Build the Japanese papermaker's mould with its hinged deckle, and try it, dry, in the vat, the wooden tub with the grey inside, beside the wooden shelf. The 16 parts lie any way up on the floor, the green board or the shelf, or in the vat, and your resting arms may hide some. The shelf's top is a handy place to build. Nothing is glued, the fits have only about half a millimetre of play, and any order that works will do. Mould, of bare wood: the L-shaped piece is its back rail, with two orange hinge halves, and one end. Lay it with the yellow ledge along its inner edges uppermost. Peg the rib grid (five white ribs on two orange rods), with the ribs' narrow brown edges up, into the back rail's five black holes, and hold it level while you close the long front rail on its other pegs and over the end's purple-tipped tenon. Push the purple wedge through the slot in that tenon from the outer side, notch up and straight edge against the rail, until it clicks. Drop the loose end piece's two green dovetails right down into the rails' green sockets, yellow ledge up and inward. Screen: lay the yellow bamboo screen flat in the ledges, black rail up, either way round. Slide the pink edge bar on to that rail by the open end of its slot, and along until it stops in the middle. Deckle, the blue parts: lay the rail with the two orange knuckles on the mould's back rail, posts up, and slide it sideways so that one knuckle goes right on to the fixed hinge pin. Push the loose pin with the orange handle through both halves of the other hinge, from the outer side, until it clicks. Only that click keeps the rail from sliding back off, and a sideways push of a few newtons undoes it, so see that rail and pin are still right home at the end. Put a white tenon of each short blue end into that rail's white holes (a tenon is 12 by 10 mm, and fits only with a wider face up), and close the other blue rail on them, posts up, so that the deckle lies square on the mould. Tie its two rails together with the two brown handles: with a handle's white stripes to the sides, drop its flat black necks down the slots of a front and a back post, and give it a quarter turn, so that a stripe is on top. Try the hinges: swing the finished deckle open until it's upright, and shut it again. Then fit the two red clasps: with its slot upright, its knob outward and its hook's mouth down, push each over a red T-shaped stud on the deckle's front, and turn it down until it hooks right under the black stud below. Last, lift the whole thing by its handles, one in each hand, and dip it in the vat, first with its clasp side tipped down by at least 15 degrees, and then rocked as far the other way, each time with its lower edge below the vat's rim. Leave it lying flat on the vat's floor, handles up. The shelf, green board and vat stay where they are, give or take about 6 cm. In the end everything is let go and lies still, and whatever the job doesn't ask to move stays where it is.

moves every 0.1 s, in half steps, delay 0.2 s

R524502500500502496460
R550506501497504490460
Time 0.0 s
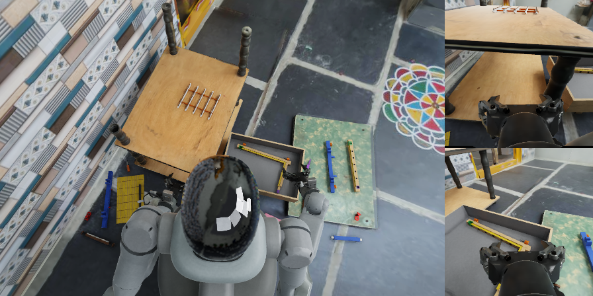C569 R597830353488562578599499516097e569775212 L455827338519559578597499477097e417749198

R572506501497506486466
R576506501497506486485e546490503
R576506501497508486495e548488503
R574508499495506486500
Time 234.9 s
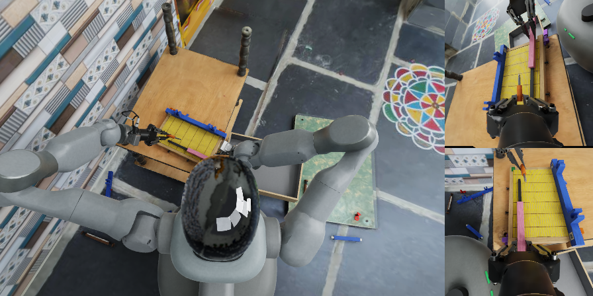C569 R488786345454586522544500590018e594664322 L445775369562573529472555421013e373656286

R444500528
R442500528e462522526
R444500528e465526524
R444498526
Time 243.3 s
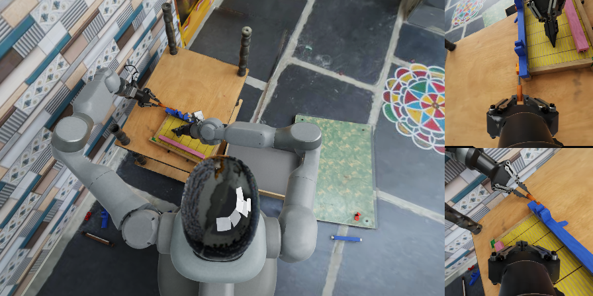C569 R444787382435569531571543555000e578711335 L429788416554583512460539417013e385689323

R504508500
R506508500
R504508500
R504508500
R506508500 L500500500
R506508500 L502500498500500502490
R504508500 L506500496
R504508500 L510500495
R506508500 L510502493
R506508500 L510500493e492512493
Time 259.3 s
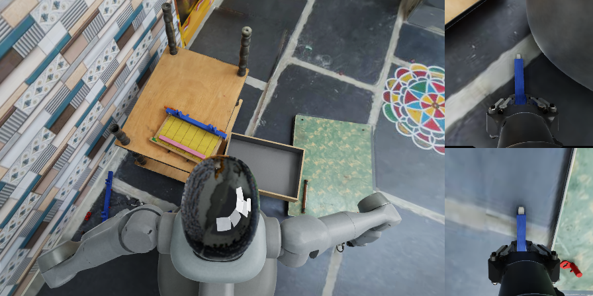C569 R678881262526596498508500600020e635720275 L414882287524596512544500410022e372732235

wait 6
R498476500 L498476500
R498452500 L498452500
R489438511506492502490 L510426523500504498490
R475438524510480505490 L521412543500510494490
R466458528512480507490 L526418554501512492490
R463476524512484507490e511468449 L527434548499512492490
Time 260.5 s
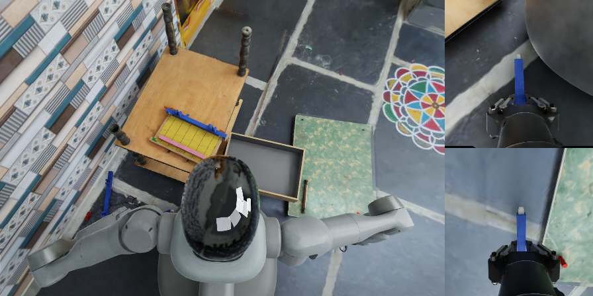C569 R676870268525597505498496600020e638709269 L415869290526596510541498409022e367724238

R462482526510482507490e507476451 L525442543500512494490
R477488521508490505490 L514462529502508496490
R474490526508490505490 L516462525500508496490
R466490534508482505490 L520450529498512494490
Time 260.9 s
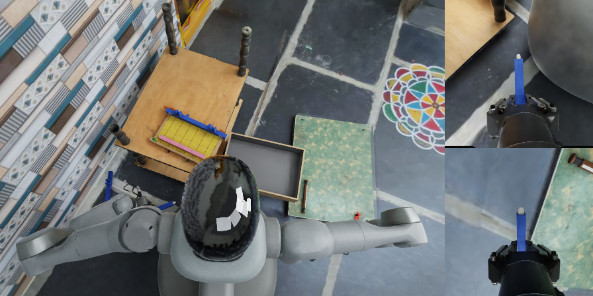C569 R669866273519597514487488598020e640703260 L419858299531595508534497406022e363716245

R459488545510480507490 L523438547502514494490
R472494526506488506490 L518462527502508496490
R472492526506488506490 L517460523502508496490
R462490536508482507490 L520448527500510496490
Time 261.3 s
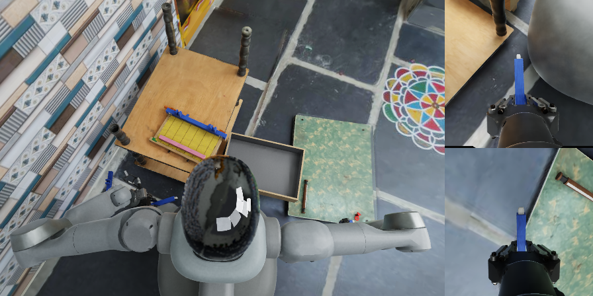C569 R663864280513597522475482595020e641701258 L422849305534594506527496404022e361710251

R457488547511480509490 L523436543502512496490
R472492526504488506490e501498482 L516460525502508496490
R472490526506488504490e500496476 L515458521502508496490
R462486540510484505490 L519444521500510496490
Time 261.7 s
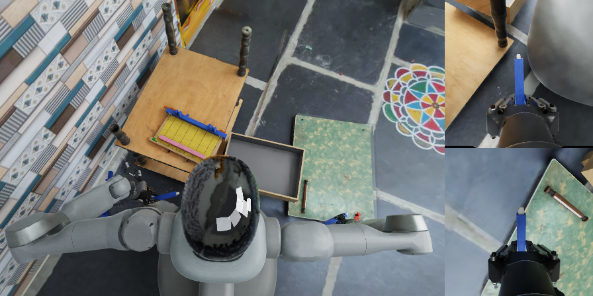C569 R656862287506596528464476590020e641700255 L425839311537593503521495402022e360707253

R455482549511480509490 L524432535504512496490
R470488534506488506490 L517458521502508498490
R474486532506488504490 L517458517502506498490
R460482539508482505490 L521444517502510496490
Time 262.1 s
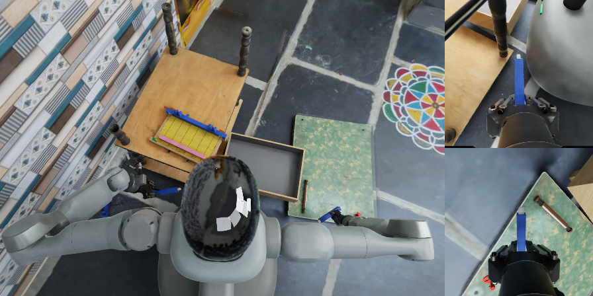C569 R650859294498594534455469584020e641699252 L428829315540592501514495401022e361706251

R455480545510480507490 L526432526504512494490
R470486528508488505490 L517456517502508496490
R472484532508488505490 L515456517504508498490
R460478539508482507490 L519440519504510498490
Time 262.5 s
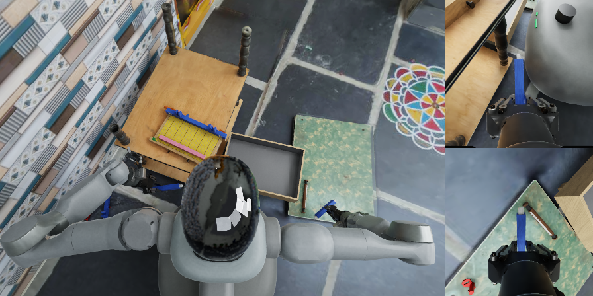C569 R642856301491592538446463576020e641699250 L431818318542591499508495400022e361707250

R453472551510478507490 L524428527506510496490
R472482534508488503490 L515454517504506496490
R470480530508488503490 L513456517504506498490
R458474535508480505490 L517442517506510498490
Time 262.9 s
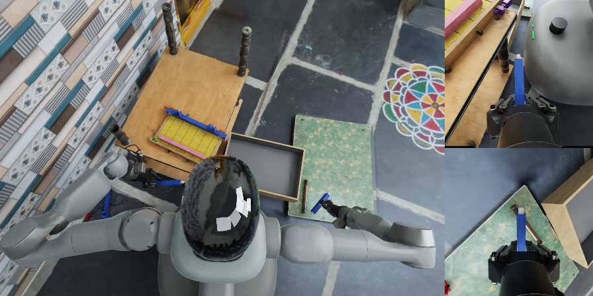C569 R636852307483590541439458567020e641699248 L434809321544590498502497400022e361707250

R451466549510480507490 L522428525508510495490
R472478534508488505490 L515454515504506498490
R468476532508488505490 L512460523508506499490
R458472535508482505490 L514450531510506499490
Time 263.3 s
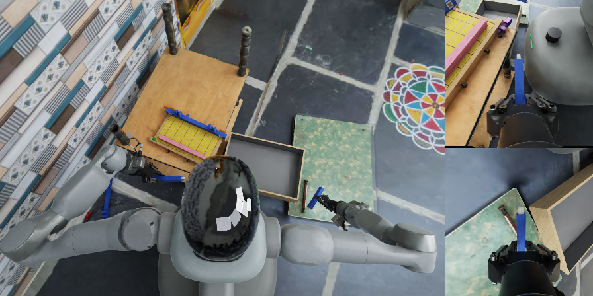C569 R628847315474586544433451556020e641699246 L437797325545589498496500400022e361708250

R449460551510480507490 L519438541512508497490
R466474534508488503490 L512458527508506499490
R466472534508488503490 L508470536510502501490
R454466535508484505490 L511468551512502501490
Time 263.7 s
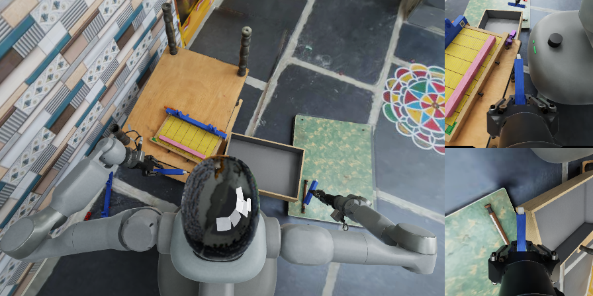C569 R620842321466583545429446545020e641699245 L439788331546589502492506401022e361708253

R447456549512482507490 L512462563516502501490
R462472532508488505490 L505476544512500501490
R465476524506484504490 L505478544512500501490
R456470527506478502490 L506474560514500503490
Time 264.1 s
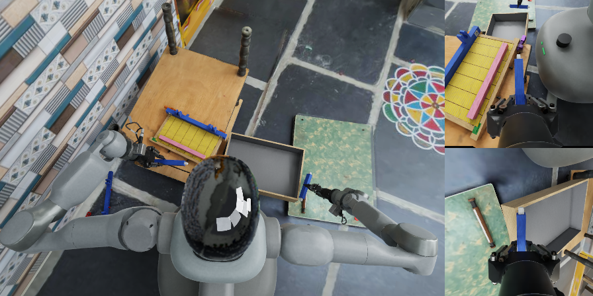C569 R612836327458579545426442534020e641699246 L441782341545589509490515402022e360706259

R450464535510476501490 L507470572518500503490
R465476524506486502490 L503482544512500501490
R463482518506480502490 L503484540510498501490
R449476519508468499490 L504480556514498501490
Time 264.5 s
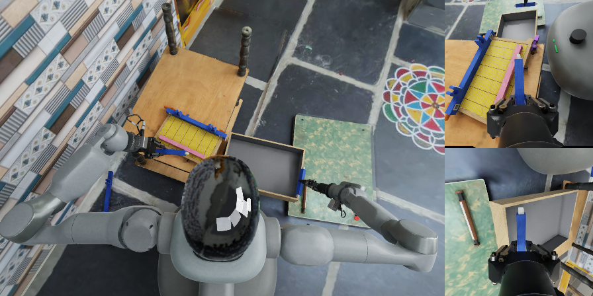C569 R604831331452577542423440521020e641698248 L442777352544588517490524403022e360703264

R441474522510462499490e500504526 L503486540510500501490
R437470524510462499490e500508524 L501494512
R440464532512464499490
R436464528512462501490
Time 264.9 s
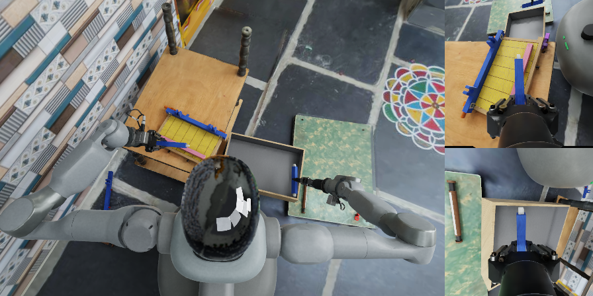C569 R594827333443575533420440499020e641698254 L442775359543587523490530405022e360702267

R439470520512462501490
R441470522512462499490
R441470520510462499490
R439468518510462499490
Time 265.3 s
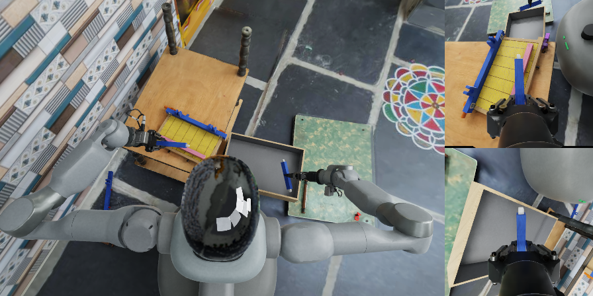C569 R583821337436573523424441472020e640697261 L442775359543587523490530405022e360702267

R439468518512462499490e493500541
R439466518512462499490e493500541
R439466516512462499490
R439466514512462499490
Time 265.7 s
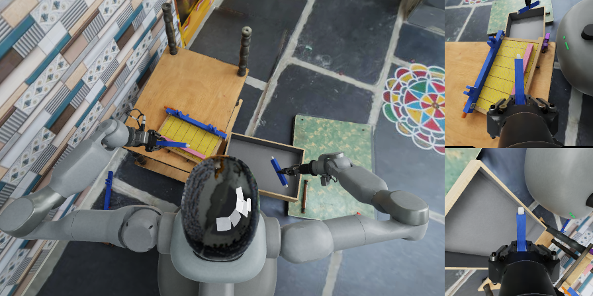C569 R573816339432573511432445451020e639696269 L442775359543587523490530405022e360702267

R437466514512462501490
R439466514512462499490
R441468512512462499490
R439466512512460499490
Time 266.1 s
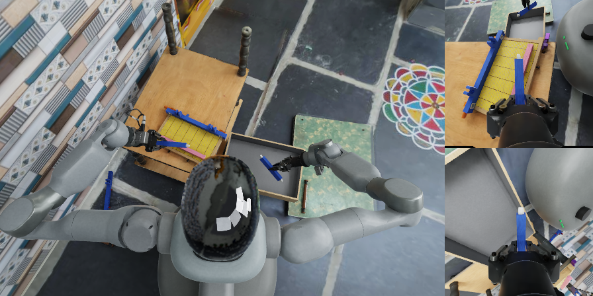C569 R562810341431573499448450431020e637694279 L442775359543587523490530405022e360702267

R441468510512460499490
R441466512514462499490e477492550
R442468510512462497490e477492546
R438466508512462499490
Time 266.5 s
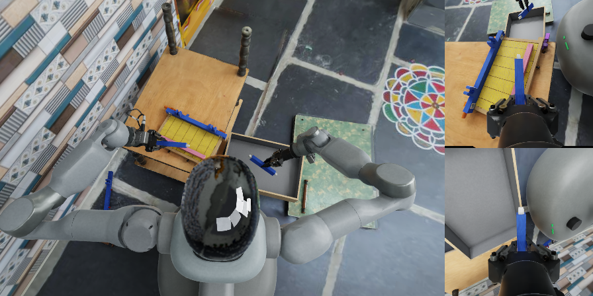C569 R550803343435575486471458414020e632691291 L442775359543587523490530405022e360702267

R438466506512462499490
R442466508514462499490
R440466506514462499490
R440466504512462499490
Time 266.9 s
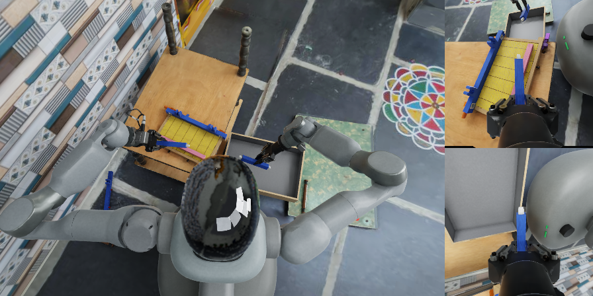C569 R541798344441577477492465407020e627689299 L442775359543587523490530405022e360702267

R440466504512462499490
R442466506514462497490
R442466506516462497490
R440466504514462497490
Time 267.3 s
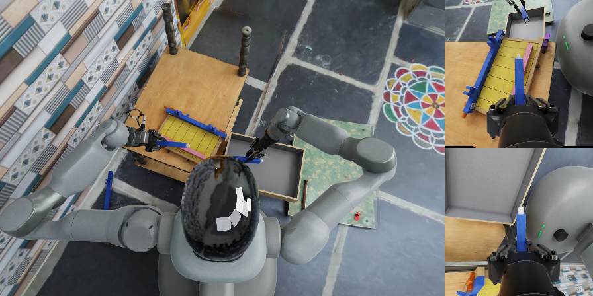C569 R529791345450581468520475405020e617684310 L442775359543587523490530405022e360702267

R440468500514462497490
R440468502514462499490
R442468500514462499490
R444470502516462497490
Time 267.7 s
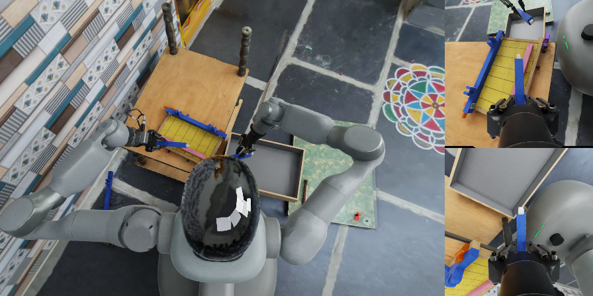C569 R518784346460585465544484412020e607679318 L442775359543587523490530405022e360702267

R442472502516462497490
R442474500516464497490
R444478500516464495490
R446480499516462495490
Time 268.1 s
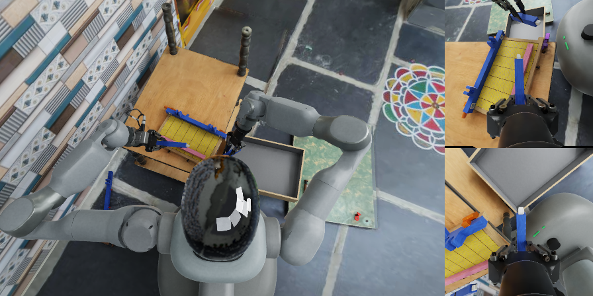C569 R508779346472590466565492424020e596674325 L442775359543587523490530405022e360702267

R446486503516464495490
R446488507516464495490
R451492513516466495490
R455494517516470497490
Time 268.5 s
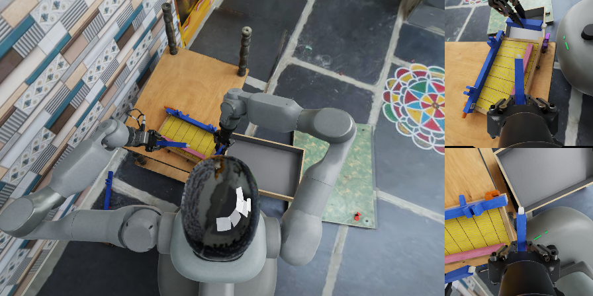C569 R499776347483594470582496443020e584670329 L442775359543587523490530405022e360702267

R469496512512480497490
R482508505506490498490e485512509
R492516505e499524508
R496520500
